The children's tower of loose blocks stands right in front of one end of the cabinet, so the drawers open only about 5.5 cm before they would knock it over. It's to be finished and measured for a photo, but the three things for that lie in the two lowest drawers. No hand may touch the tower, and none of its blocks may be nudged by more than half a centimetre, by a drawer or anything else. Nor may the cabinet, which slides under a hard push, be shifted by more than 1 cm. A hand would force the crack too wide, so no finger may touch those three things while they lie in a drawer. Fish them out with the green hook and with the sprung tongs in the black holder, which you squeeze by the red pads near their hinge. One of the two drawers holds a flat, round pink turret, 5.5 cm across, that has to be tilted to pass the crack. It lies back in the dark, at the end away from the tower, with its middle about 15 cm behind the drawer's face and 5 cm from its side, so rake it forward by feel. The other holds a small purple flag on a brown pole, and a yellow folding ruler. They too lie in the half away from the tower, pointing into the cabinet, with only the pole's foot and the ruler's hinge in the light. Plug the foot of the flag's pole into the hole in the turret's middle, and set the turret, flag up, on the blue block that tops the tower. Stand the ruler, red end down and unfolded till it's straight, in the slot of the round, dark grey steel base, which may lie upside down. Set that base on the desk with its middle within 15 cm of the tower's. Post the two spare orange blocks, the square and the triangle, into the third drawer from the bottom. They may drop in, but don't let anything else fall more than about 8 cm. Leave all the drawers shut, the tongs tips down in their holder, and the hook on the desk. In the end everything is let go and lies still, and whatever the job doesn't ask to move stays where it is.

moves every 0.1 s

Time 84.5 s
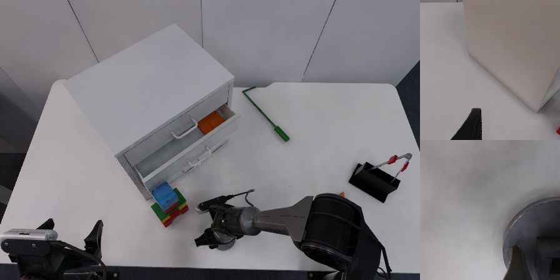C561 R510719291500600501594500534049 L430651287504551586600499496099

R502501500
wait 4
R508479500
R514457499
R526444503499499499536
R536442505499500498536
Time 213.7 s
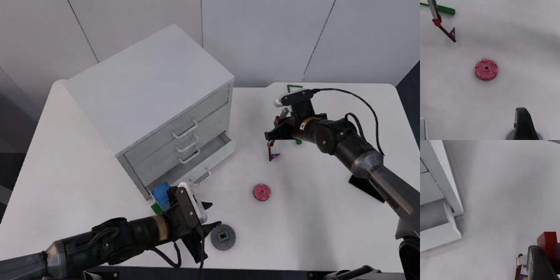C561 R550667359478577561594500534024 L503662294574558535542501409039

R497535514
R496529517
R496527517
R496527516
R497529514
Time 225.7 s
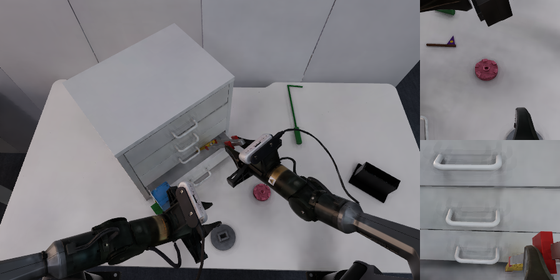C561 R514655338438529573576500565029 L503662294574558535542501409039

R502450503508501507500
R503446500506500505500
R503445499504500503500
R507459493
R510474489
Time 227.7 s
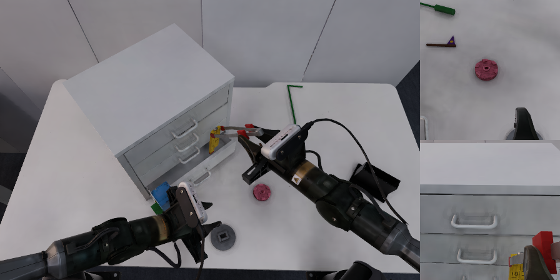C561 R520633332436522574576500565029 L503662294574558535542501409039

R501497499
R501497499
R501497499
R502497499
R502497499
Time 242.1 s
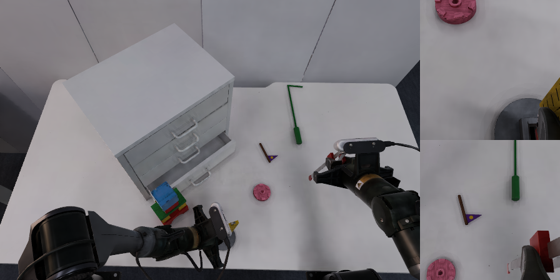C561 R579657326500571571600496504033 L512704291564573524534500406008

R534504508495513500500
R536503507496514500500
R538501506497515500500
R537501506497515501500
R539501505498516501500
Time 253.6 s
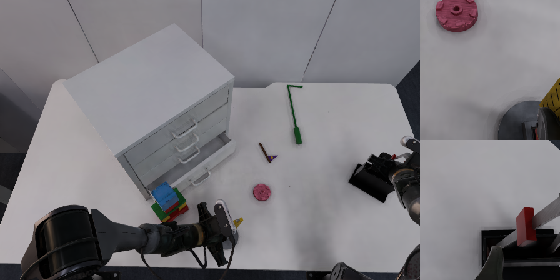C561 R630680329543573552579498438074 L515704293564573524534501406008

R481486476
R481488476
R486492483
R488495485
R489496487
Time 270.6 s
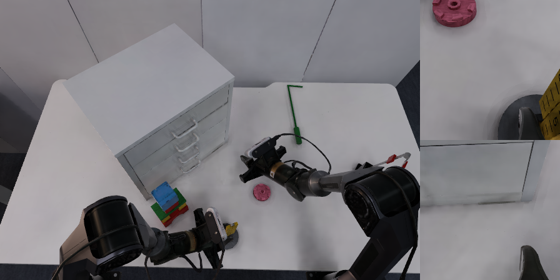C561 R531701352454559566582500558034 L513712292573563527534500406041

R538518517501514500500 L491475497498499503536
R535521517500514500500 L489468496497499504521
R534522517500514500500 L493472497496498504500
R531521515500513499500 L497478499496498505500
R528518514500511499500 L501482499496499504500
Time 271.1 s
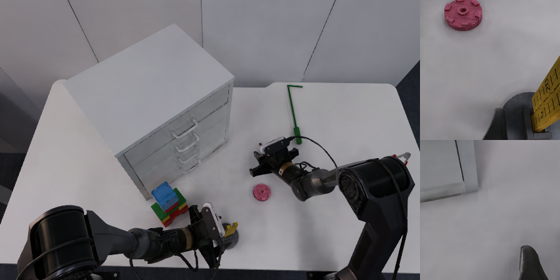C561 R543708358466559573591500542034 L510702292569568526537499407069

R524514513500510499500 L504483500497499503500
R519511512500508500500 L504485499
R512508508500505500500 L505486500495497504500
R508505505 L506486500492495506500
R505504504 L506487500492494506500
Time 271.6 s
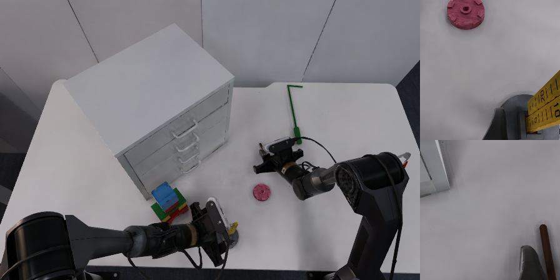C561 R548711360471559576593500536034 L511698292563573524541495409069

R505503503 L504490500490492507500
R505503503 L503492500488489508500
R505504503 L502493500486486509500
R504504503 L501494500486485509500
R504504503 L501494499485484508500
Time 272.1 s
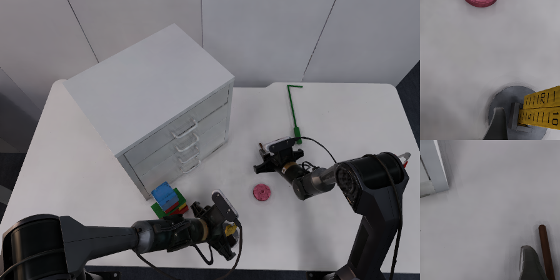C561 R548711360471558576593500536034 L512696293550584521557486419069

R504504503 L501496497485483507500
R504503503 L501498497486482507500
R504503503 L500500498486481508500
R503503502 L500500498487481508500
R503503502 L500499498488481507500
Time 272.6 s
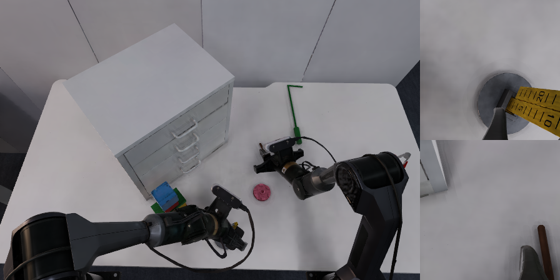C561 R548711360471558576594500535034 L513696293538591516577478441069

R503503502 L500499498489480507500
R503502502 L499499499489480507500
R503502502 L499499499490480508500
R503502502 L499499499490480508500
R503502502 L499499499491479508500
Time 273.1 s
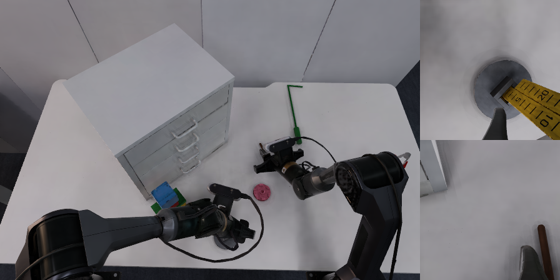C561 R548711361471559576594500535034 L514696293526596512593479469069

R503502502 L499498498491479508500
R503502502 L499498498492479508500
R502502501 L498498498492479508500
R502502500 L498498498493478509500
L497498498493478509500
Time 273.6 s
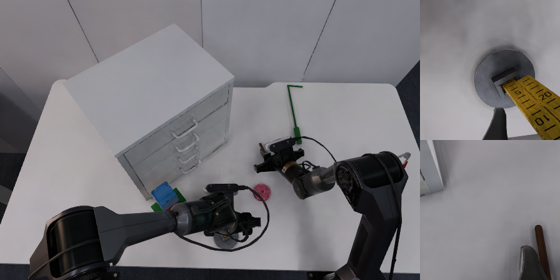C561 R549711361472559576594500535034 L515696293514599507599486500069

L497498498494478509500
L496498498494478510500
L496498498494479510500
L496497498494479509500
L496497497496486507500
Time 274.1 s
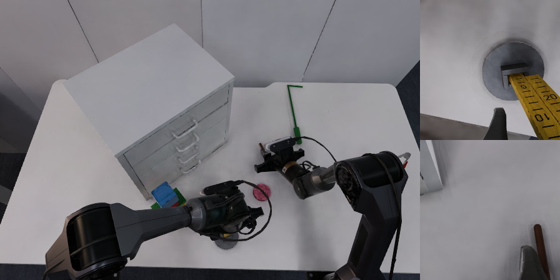C561 R549711361472559576594500535034 L515696293502600502596497529069

L496497498498492504500
L497497499499497503500
L498498499
L498497499
L497497499
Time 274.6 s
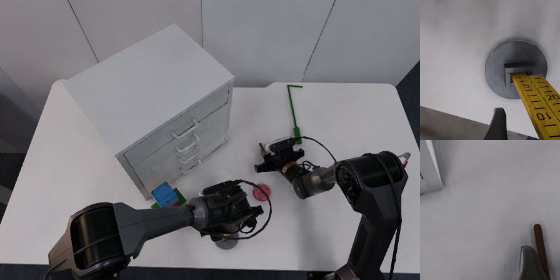C561 R549711361472559576594500535034 L515696293501600502595499532069

L497497499
L497497499
L497497499
L497497499
L498497499
L499498499
hold
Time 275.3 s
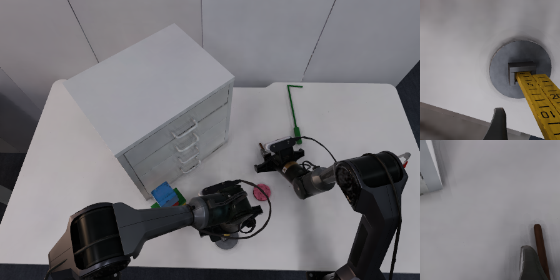C561 R549711361472559576594500535034 L514696293499600501594501533069

hold
hold
R499510504 L501499500500500500460
R498520508 L501499500500500500460
R498526511 L501499500500500500462
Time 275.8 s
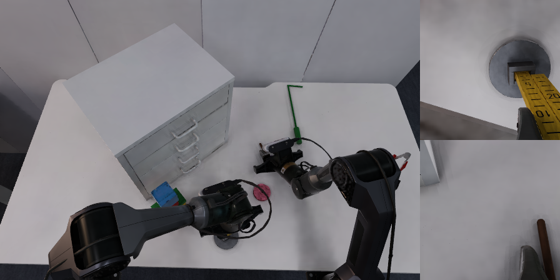C561 R549716362472559575594500535034 L514695293499600501594501534033

R498527513501501500500 L500500500500500500481
R499516510 L500501499500500500487
R499506506 L500501500500500500487
R500501502501501500465 L500500500500500500487
R500501501500500500465
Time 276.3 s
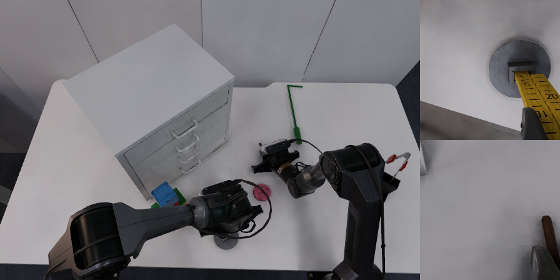C561 R549721365473558577594499534013 L514695293499600501594501534030

R499501500500500500481
R499501500499500500494
R499501500499500500494
R499501500499500500494
L500501500500515500490
L500501500500530500490
L500501500501542500490
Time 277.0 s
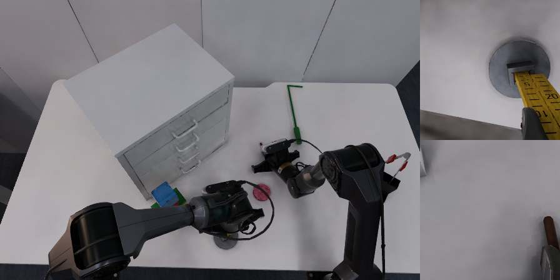C561 R549721365473558577594499534006 L514695293499600501599501516030

L500501500501546500490
L500501500500547500490
L500501500500547500490
R499487499 L500501500500541500490
R499476498 L500501500500533500490
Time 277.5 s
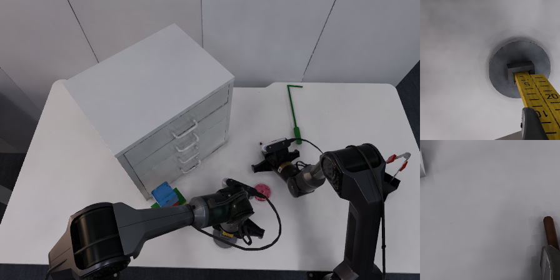C561 R549720365473559576594499534006 L514695292500600501590501456030

R500470498 L500500500500526500490
R500472498 L499501501500520500490
R500478497 L499501501500516500490
R500487497 L500501501500524500490
R499493497 L500501500500535500490
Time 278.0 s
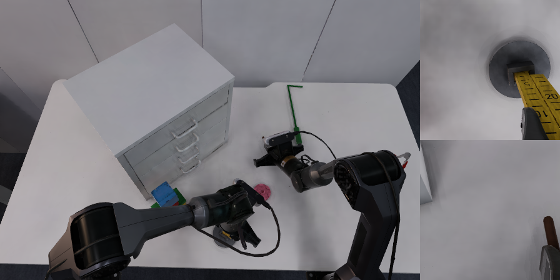C561 R549711366474559576594498533006 L514695292500600501572501430030

R499497497 L500501501500543501490
R499497497 L500501501500546501490
R499497497 L500501501500546500490
R499497498 L500501501500547500490
R499496498 L500501501500547500490
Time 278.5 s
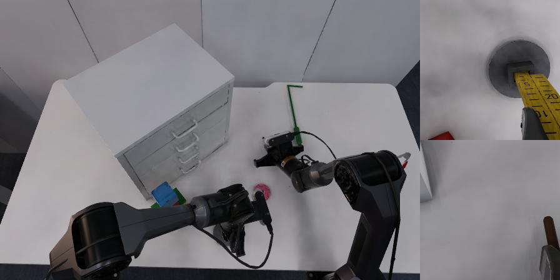C561 R549711365474559576594499533006 L513695292500600501516501401030

R499496498 L500501501501547500490
R499496498 L500501501501546500490
R499496498 L500501501501546500490
R499496498 L500501501501547501490
R499497499 L500501501501548501490
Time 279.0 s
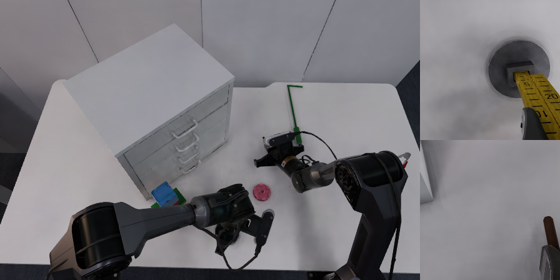C561 R549711365474559576594499533006 L513695293501600500454501411030

R499499499 L500501500501548501490
L500501500500548501490
L500501500500548501490
L499502500501548501490
L499502499500532501490
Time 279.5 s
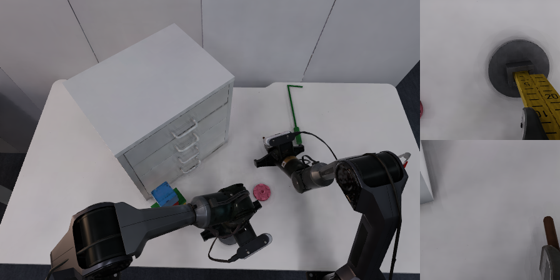C561 R549711365474559576594499533006 L514695293501600500410501457030

L499502499500517501490
L495502496500506500490
L492502495
L490502493
L492501494
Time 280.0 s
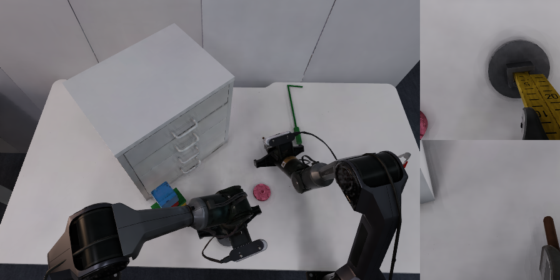C561 R549711365474559576594499533006 L512695293501600500407501465030

L492501495
L491501495
L489501494
L489501494
L492501495
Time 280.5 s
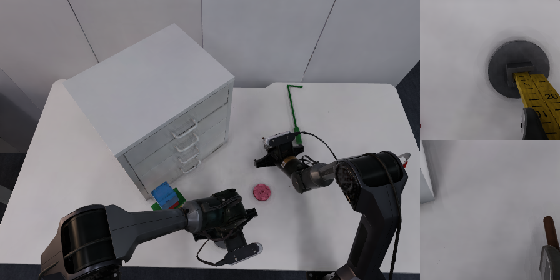C561 R549711365474559576594499533006 L510695291501600500406501465030

L495501497
L496501498499501501540
L496501498499501501540
L496501498500501501529
L497500498500501501510
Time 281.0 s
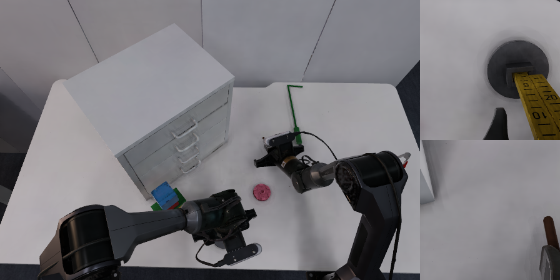C561 R549711365474559576594499533006 L509695291501600500406501465068

L497500498
L497500498
L497500499
L497500499
L497500499
L497500499
L497500499
L497500499
L498500499
hold
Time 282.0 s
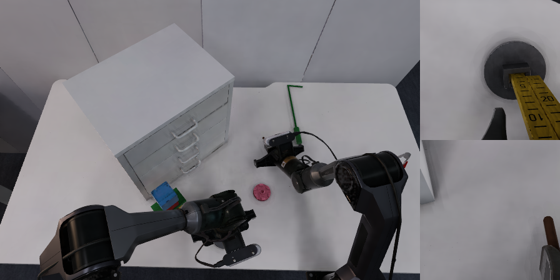C561 R549711365474559576594499533006 L508696290500600499406500465069

hold
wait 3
R499485498499503503494 L500500500500493497513
R499471495497507507494 L500502500500487494512
R499474490492510510494 L502503502501481492506
R501484486487512511494 L506503503501477490500
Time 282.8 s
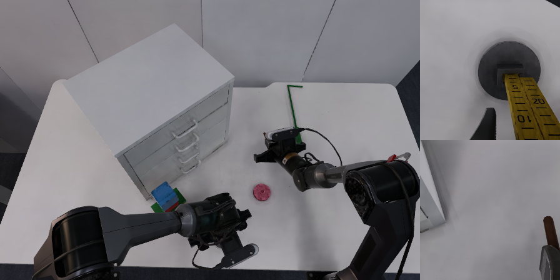C561 R548702364474559577596507527006 L507697289503600500410502456081

R501496484483513511494 L506502503501476489500
R501500483482514512494 L505502503500475489500
R500500484482515513494 L505502503500475488500
R499498486483515513494 L505502504500475488500
R499497487483515513494 L506502504499476488500
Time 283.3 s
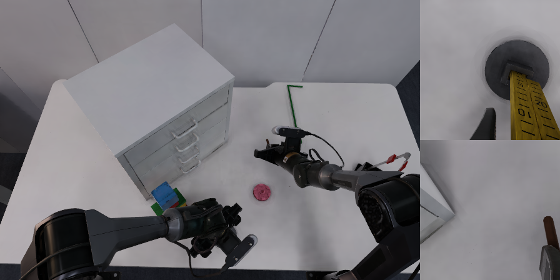C561 R548700357478571567596527503006 L506698289514599504429513431081

R498496487484515513494 L506502504499476488500
R498496486484515513494 L505501504499476488500
R498496486484515513494 L505501504498476488500
R497496486484515513494 L505501504498476488500
R497495486484515513494 L505501505498476488500
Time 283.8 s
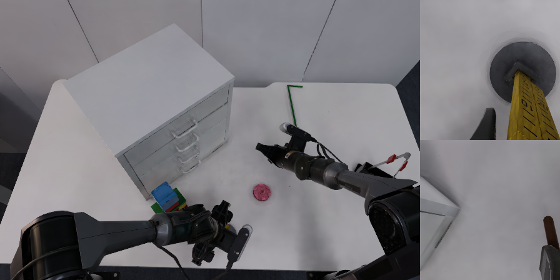C561 R548698351478580556587542475006 L506700289524597508455519413081

R497495486484516513494 L505501505497476488500
R498495486484516512494 L505500505497477488500
R499496486485515511494 L505500505497478488479
R499496486485514510494 L505500505496478487479
R499496486485515511494 L505500505496478487489
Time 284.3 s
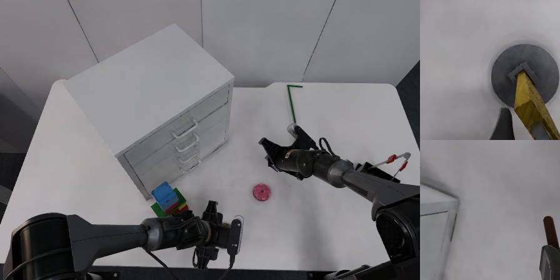C561 R546697346475586544572547448006 L505701288532594512484518403061

R499496486484516512494 L505499506495477487500
R500496486484517512494 L505499505494477486500
R499497486484516513494 L505499505494477486500
R499498486485516513494 L505499505494478485473
R499498486485516512494 L505499506494478484473
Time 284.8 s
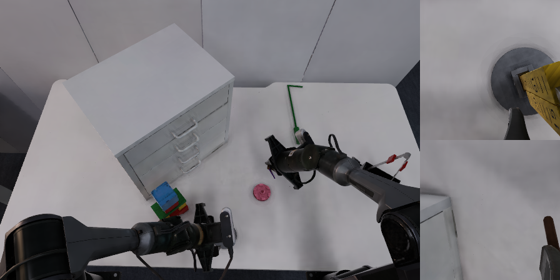C561 R545696340470590533549544425006 L505703288542590515514510402042

R498499486484516512494 L505499506495480482487
R498500486484516513494 L505500507496481481500
R497501486484516513494 L504500507499486479500
R497501485484516513494 L504501505502491477500
R496503483483516513494 L504501505503495483500
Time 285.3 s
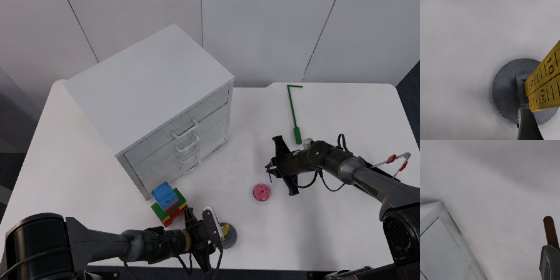C561 R545695336462589524523535409006 L504704288558578523533502406035

R497504481482515513494 L505500505502497490500
R496505479481515514494 L504499506500497495500
R495505479481515515494 L503500505499497497500
R494505479482515516494 L502500504499497498500
R494506480482515516494 L502501503
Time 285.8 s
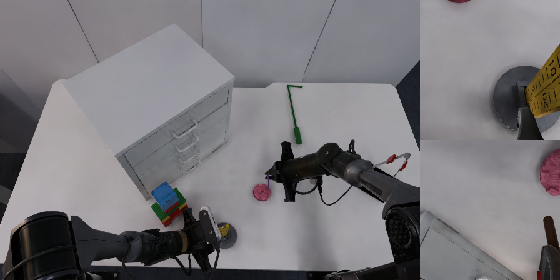C561 R544696330451585516496516401006 L505704289561575524535501406035

R494511482483513515494 L502501503
R494515484485511513494 L502501503
R495513487489507509494 L502501504
R496512491493503506494 L502500504
R497512494496500504494 L502501504
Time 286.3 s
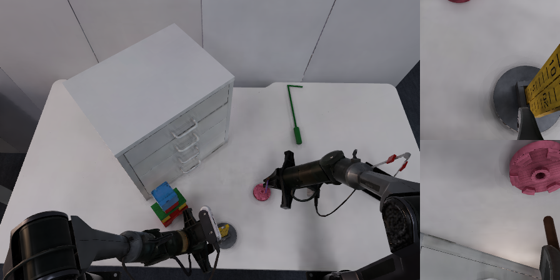C561 R542701326443581512482502402006 L505704289561575524535501406035

R498512496497499503494 L502501503
R498512497498500502494 L502501503
R499512498 L503501503
R500512498 L502501503
R499511497 L502500504
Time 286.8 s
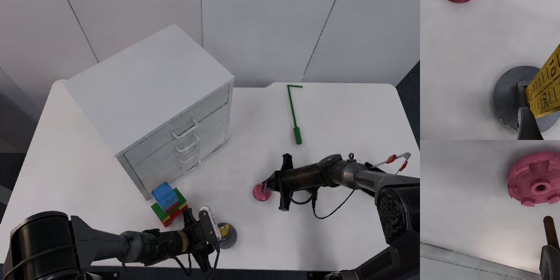C561 R542705326442581512481501402006 L505704289561575524535501406035

R499509497498499502494 L502500504
R499506497498499502494 L502501504
R499504498498500502494 L502501503
R499502498 L502500504
R500502497 L502501504
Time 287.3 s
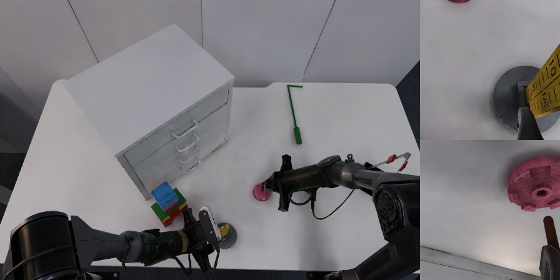C561 R542706326442581512482501402006 L505704289561575524535501406035

R500502497 L502501504
R500502497 L503500503
R500502498 L503500503
R500502498 L502501503
R499502497 L502501504
R499502497 L502501504
R499502497 L502501504
R499502497 L502500504
R499502497 L502500503
R500502498 L502500503
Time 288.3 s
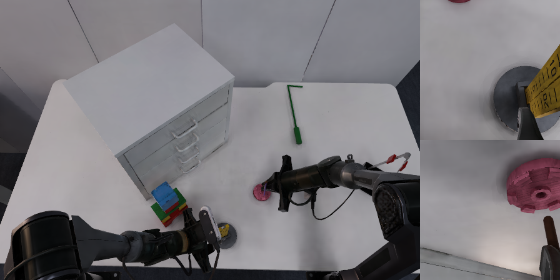C561 R542706326442581512481501402006 L505704289562575524535501406035

R499501498 L502500503
R499500498 L502500503
R498499498 L502500503
R498499498 L502500502
R498499498 L501500502
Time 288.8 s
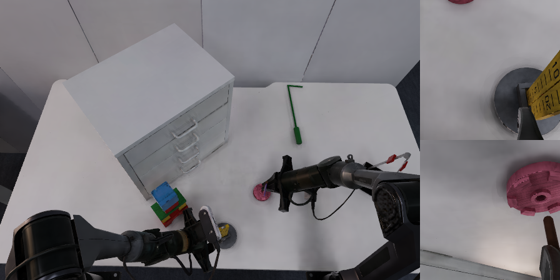C561 R542707326442581512481500402006 L505704289562574525536501407035

R498499498
R498499498
R498499498
hold
hold
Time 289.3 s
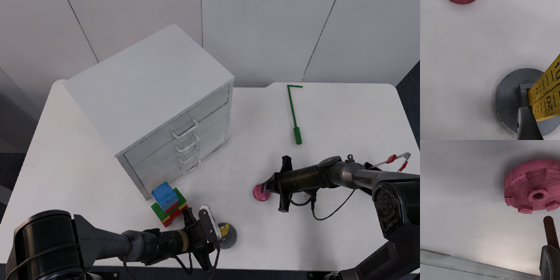C561 R542706325441580511481500402006 L505704290562574525536501407035

hold
R501503501 L502499500
R502506503 L503499501
R503508504 L503499501500500500465
R504508505 L503499501500500500465
R503505506 L502499500500500500481
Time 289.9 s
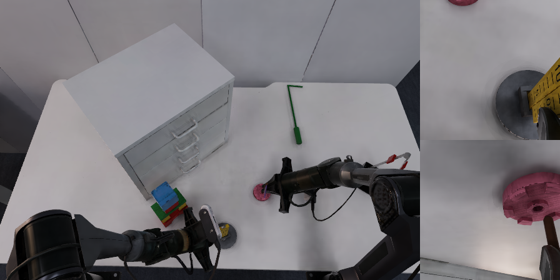C561 R543709325441580509482498402006 L505704290562574525537501407007

R502502506 L502499500500500500494
R501500505 L502499500500500500494
R501499505 L501500501500500500494
R501499505 L497499499498500507494
R501499505 L494499497495501513494
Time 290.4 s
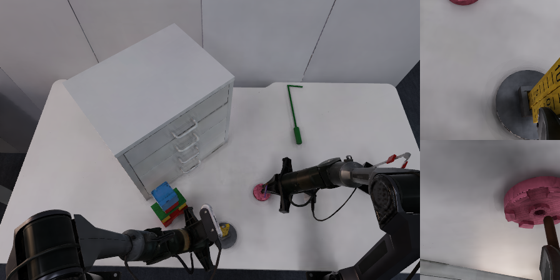C561 R543710325441580509482498402006 L506704290560576525537500407007

R501499505 L490499495493501519494
R501499505 L486499493492500521494
R501499505 L483498492492501523494
R501499505 L482497491491501523494
R501499504 L482497490491502524494
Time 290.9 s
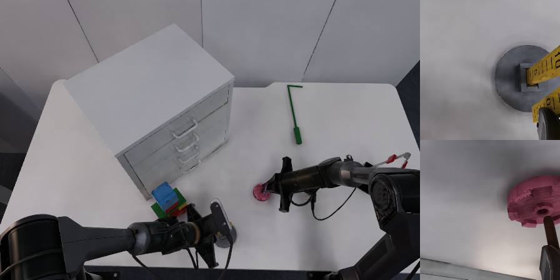C561 R543710326441580510482498402006 L503702289539591516538501407007

R500499502 L481496489491502524494
L481495489491501524494
L483494490491501523494
L484494490491502523494
L485494491492502521494
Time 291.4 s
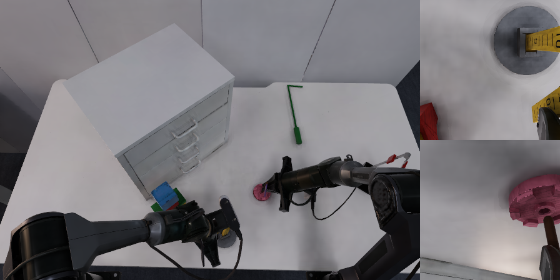C561 R543710326441580510482499402006 L499699288513599506538500407007

L486495491493502518494
L486495491493502517494
L486495491493502517494
L485495491493502517494
L486496491494502514494
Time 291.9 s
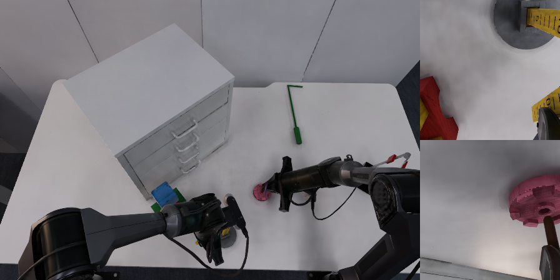C561 R543710326441580510482499402006 L497696287495600499537501407007

L488498492496501510494
L490500493497501507494
L492501494498502505494
L493501494498502505494
L493501494498501505524
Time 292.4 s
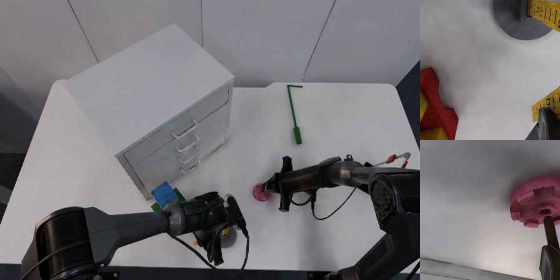C561 R543710326441580510481499402006 L496696286491600497537501407010

L493501494498501505524
L493501494498501504516
L495499495499501503500
L495499496499501503500
L495499496499501503500
L495498496499501502500
L495498496499501502500
L495499496499502503500
L495498496499501502500
L495498496499501502500
L495499496499502503500
L495499496499502502500
L495498496499501502500
L495498496499501502500
L495498496499501502500
L495498496499502502500
L495498496499502502500
L496498496
L496498496
L496498496
L496498497
L496498497
L496498497
L496498497
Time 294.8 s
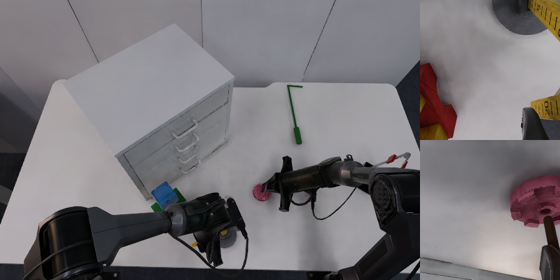C561 R543710326441580510481499402006 L495696286489599496537501407029

L496498497
L497498497
L499498498
hold
hold
